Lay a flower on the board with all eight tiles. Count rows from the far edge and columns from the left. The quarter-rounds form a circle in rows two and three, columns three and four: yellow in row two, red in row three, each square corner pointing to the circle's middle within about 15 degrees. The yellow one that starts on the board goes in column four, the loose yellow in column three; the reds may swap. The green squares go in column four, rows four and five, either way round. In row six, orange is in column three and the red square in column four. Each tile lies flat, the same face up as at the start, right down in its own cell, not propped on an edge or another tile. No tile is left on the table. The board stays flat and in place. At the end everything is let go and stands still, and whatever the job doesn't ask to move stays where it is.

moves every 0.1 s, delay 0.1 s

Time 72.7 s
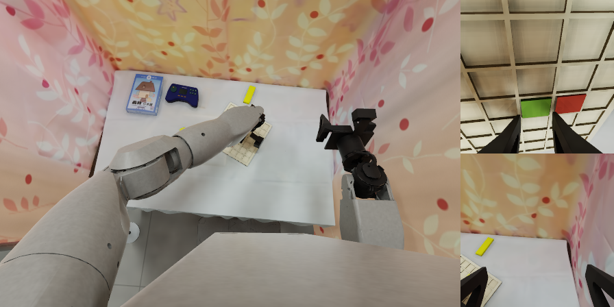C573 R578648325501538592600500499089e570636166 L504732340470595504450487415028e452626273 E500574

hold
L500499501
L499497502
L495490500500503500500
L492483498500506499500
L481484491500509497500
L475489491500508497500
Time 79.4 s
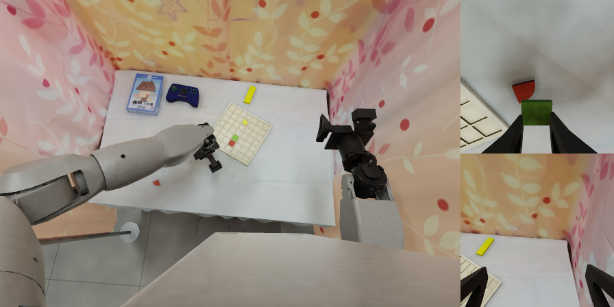C573 R578648325501538592600500499089e570636166 L477724321489599506415493448023e407617260 E500574

L522495520502491503500
L529495526503489504500
L531494521503492502500
L541494525503490502500e543513513
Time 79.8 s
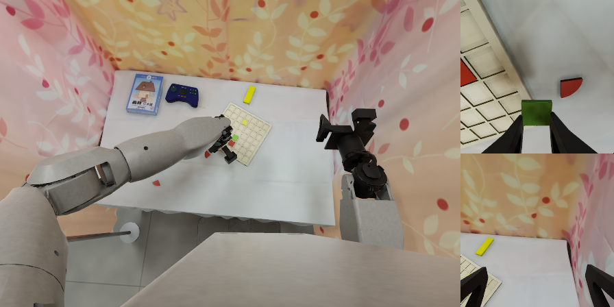C573 R578648325501538592600500499089e570636166 L486724328483598506424490436023e419621265 E500574

L530496521502491503500e536510509
L530499522502489504500
L528499516501491503500
L528502519502489504500
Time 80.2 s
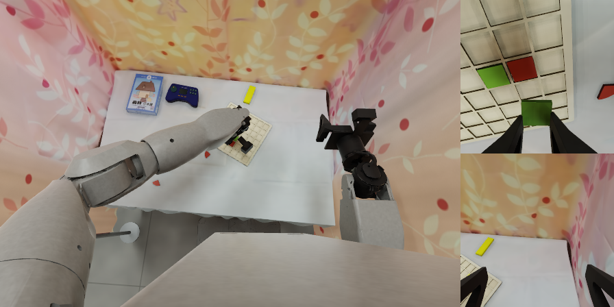C573 R578648325501538592600500499089e570636166 L497724335477597506434489426023e433624269 E500574

L520500516502492502500
L522501520502490503500
L515501515501492503500
L512504515501493502500
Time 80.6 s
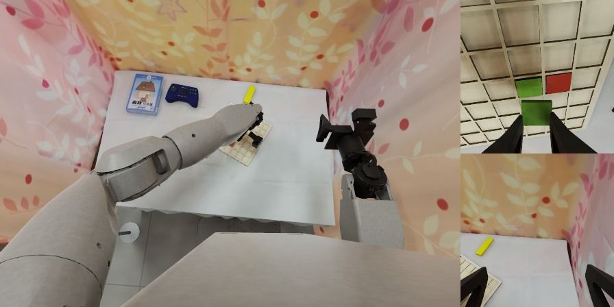C573 R578648325501538592600500499089e570636166 L503726340472596504444487418023e447626272 E500574

L513505513501496501500
L507505512500497501500
L504503510
L504500508
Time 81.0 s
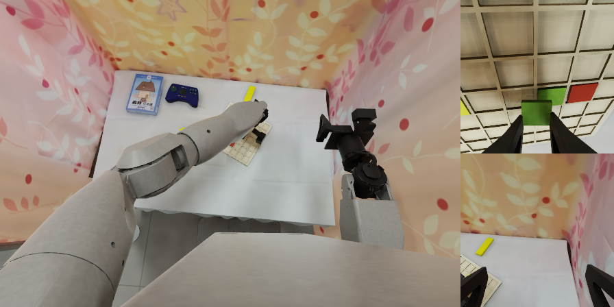C573 R578648325501538592600500499089e570636166 L506730343469595503449486415023e457626274 E500574

L504498507
L501498505
L502497504
L503497504
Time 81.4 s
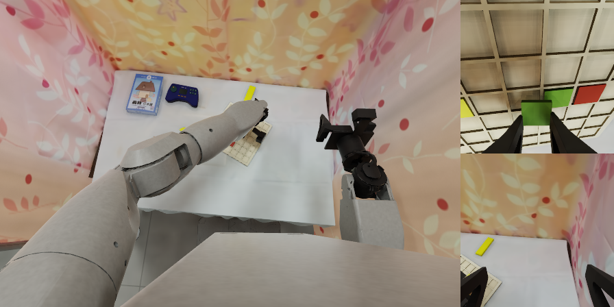C573 R578648325501538592600500499089e570636166 L506730345468595503449486415023e458625274 E500574

L504497504
L503497504
L502497504
L501498502
hold
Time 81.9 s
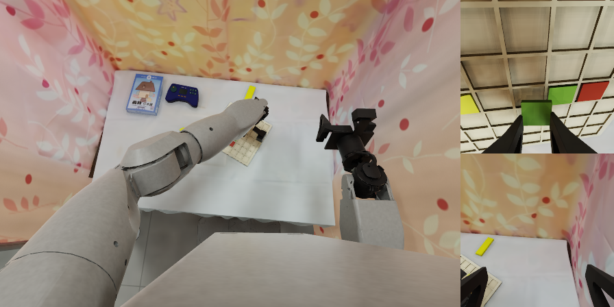C573 R578648325501538592600500499089e570636166 L506729346469595503449486415023e459625275 E500574

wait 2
L501504499500500499500
L501507498
L502509497501500498500
L502507497
L501506497
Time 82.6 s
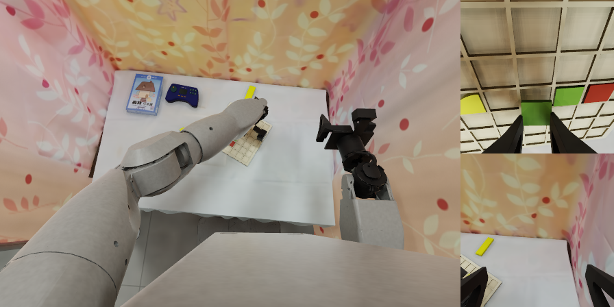C573 R578648325501538592600500499089e570636166 L507730347471596505449489415023e459625275 E500574

L500504499
L503502501
L505501501
L506501500
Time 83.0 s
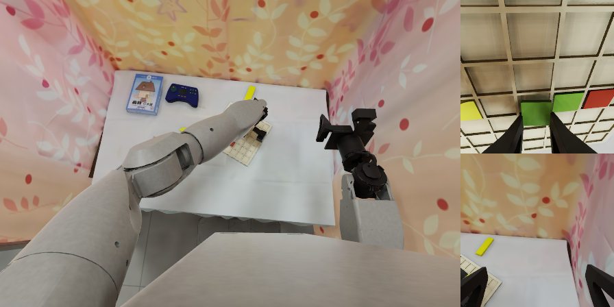C573 R578648325501538592600500499089e570636166 L507731346471596504449488415023e460625274 E500574

L505501500
L502502500
hold
hold
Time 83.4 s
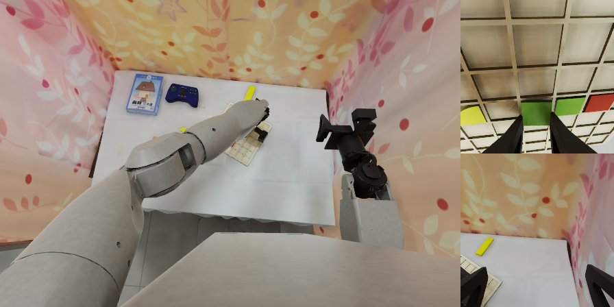C573 R578648325501538592600500499089e570636166 L509732346471596504449488415023e461625274 E500574

hold
L501501500500500500506
L501501500500500500506
hold
hold
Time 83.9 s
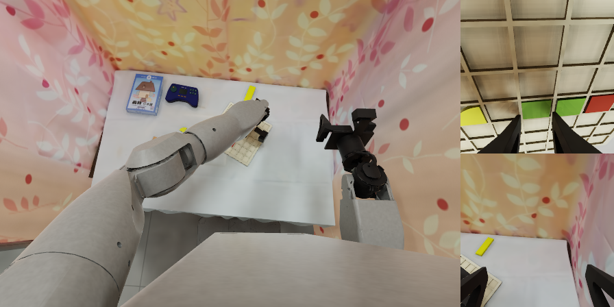C573 R578648325501538592600500499089e570636166 L509732346471596504449488415028e461625274 E500574

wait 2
L499500500
L499499500
L495490500500498499500
L490483500500495498500
L470482502500491496500
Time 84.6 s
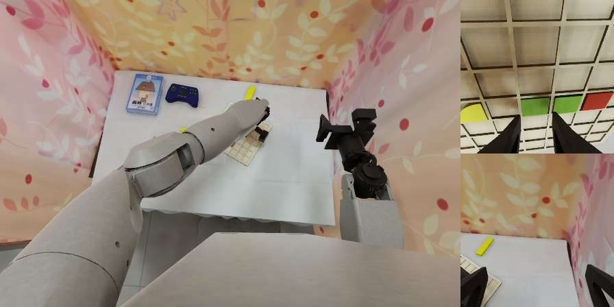C573 R578648325501538592600500499089e570636166 L509729346472596503450488414028e458625274 E500574

L453486502499489495500
L433492501499487494513
L424498497499486495513
L421503494500486494508
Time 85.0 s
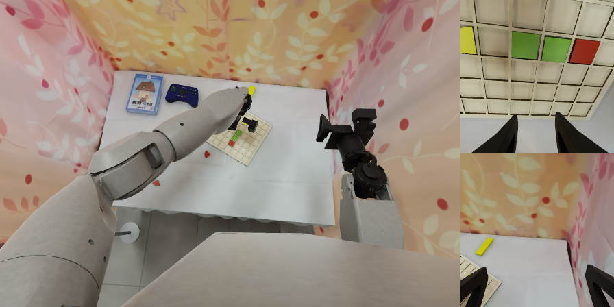C573 R578648325501538592600500499089e570636166 L494722348482598500462493408036e441624272 E500574

L422505495500486494500
L430508495500486493500
L437510495500487493500
L452514495501488494500
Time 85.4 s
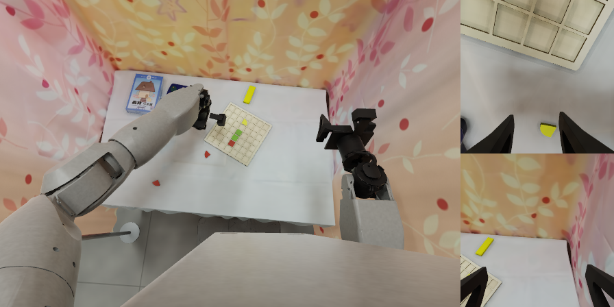C573 R578648325501538592600500499089e570636166 L466723349492600498482496402040e422623264 E500574

L461517495501488494500
L477517496500492496500
L483517496499496499500
L491512499
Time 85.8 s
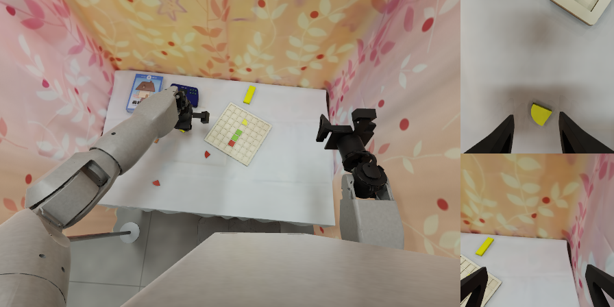C573 R578648325501538592600500499089e570636166 L453727349500600499495499400040e417624259 E500574

L498509500
L501506501
L501504501
L499503500
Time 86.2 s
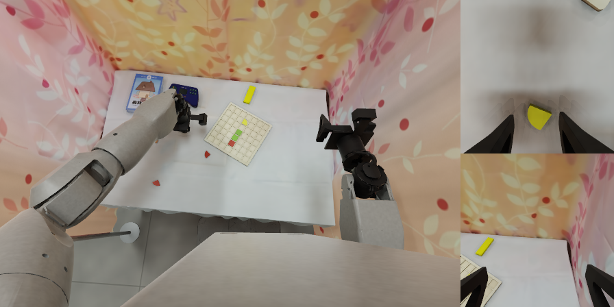C573 R578648325501538592600500499089e570636166 L451730348500600499495499400040e418624259 E500574

hold
hold
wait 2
L499504499
L498507498500498500500
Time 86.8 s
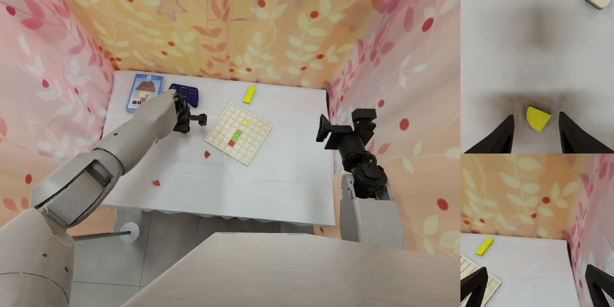C573 R578648325501538592600500499089e570636166 L451731348500600499495499400040e419624259 E500574

L497508497500497500500
L498506498
L497507496
L497508495499498500500
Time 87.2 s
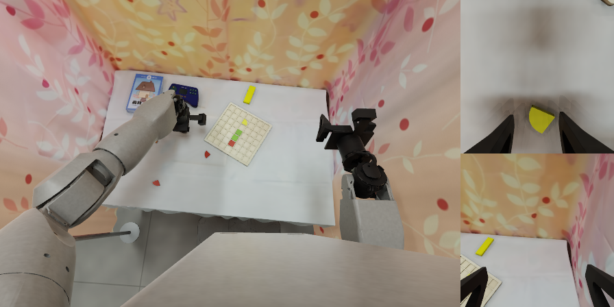C573 R578648325501538592600500499089e570636166 L450732349500600499497499400040e420625259 E500574

L498508496
L499507497
L500504498
L500503498
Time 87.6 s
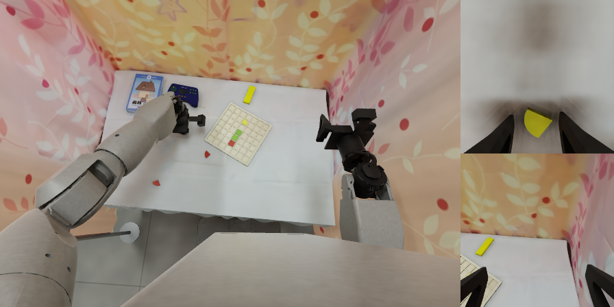C573 R578648325501538592600500499089e570636166 L449734348500600499499499400040e420625259 E500574

L500502498
L499502498
L500502498
L500502498
L500502499
hold
L500501499500500500481
L500501499500500500480
L499502499500500500489
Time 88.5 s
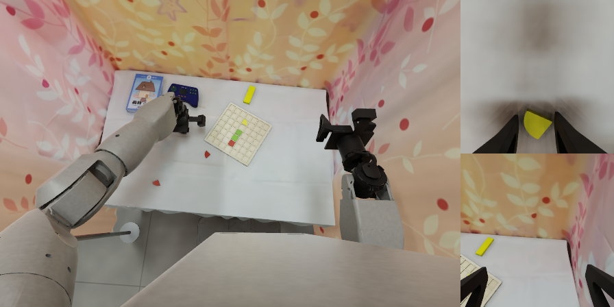C573 R578648325501538592600500499089e570636166 L449734348500600499499499400027e420625259 E500574

L499502499
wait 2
L503492500
L507483500500501498500
L522478504501501496500
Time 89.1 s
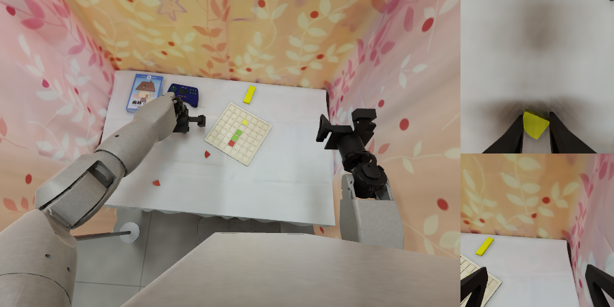C573 R578648325501538592600500499089e570636166 L450733347501600498499498400023e420625259 E500574

L534477510502500495500
L551480513501500494500
L565482514501500493500
L571485517502501492500
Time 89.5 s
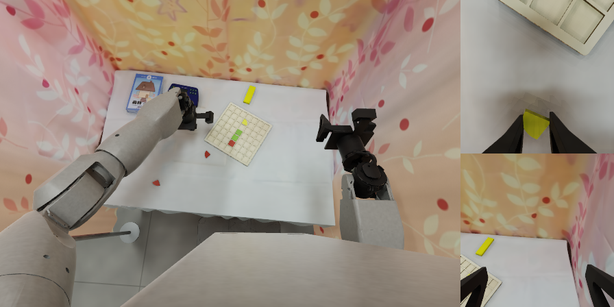C573 R578648325501538592600500499089e570636166 L463727348507600498499498400023e421626259 E500574

L572487517502501492500
L569491517502500493500
L567493517501500494500
L562497516501500493500
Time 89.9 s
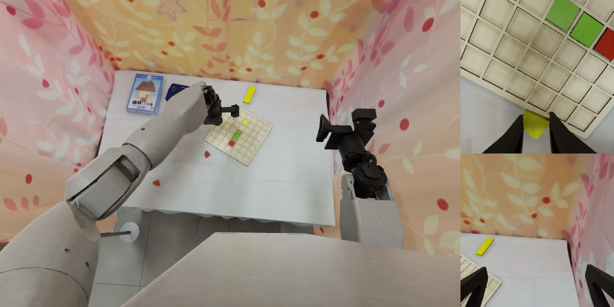C573 R578648325501538592600500499089e570636166 L490723352517598499497499400023e434628264 E500574

L558499516501501493500
L547504515501501493500
L537507515501500493500
L522509513501500495500
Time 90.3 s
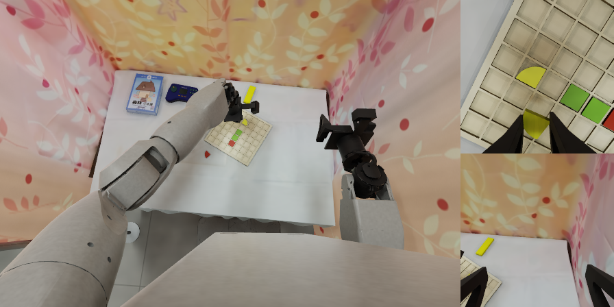C573 R578648325501538592600500499089e570636166 L511725356527596499496500400023e450628269 E500574

L509510512
L501508510
L499504510
L500501508
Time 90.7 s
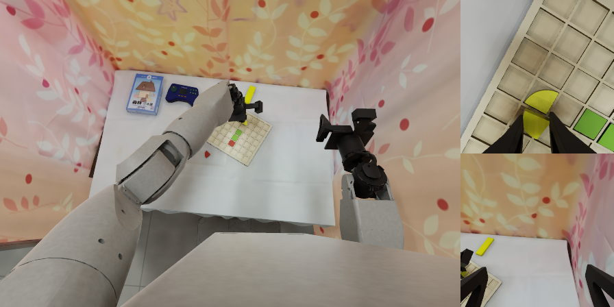C573 R578648325501538592600500499089e570636166 L514729359529596499496500400023e458627272 E500574

L500500508
L502498506
L501497506
L501497506
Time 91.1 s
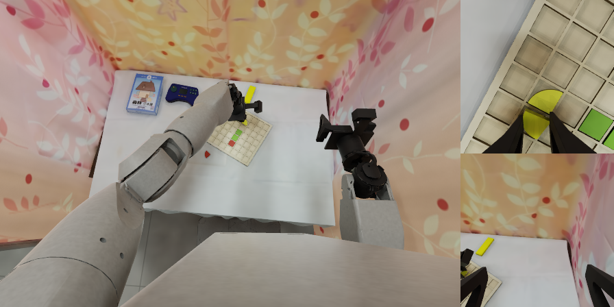C573 R578648325501538592600500499089e570636166 L514730359529596499496500400023e459626273 E500574

L501498505
L501497505
L500498504
L500499503
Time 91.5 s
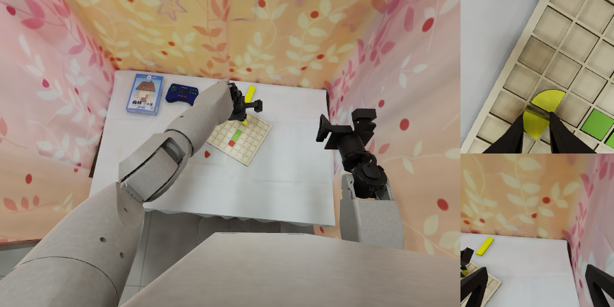C573 R578648325501538592600500499089e570636166 L514729360529596499497500400023e459626273 E500574

hold
hold
hold
hold
